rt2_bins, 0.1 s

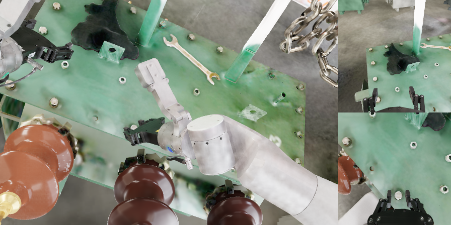R 401 115 20, 35 35 -87, 71 -71 0, 31. L 463 335 149, 79 -21 -58, -26 -97 0, 70. Camera 93 223 698, 47 -22 -86, 18 -92 34

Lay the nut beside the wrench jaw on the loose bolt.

0 134 124 131 128 128 126 140 128 128 128 128 128 128 0
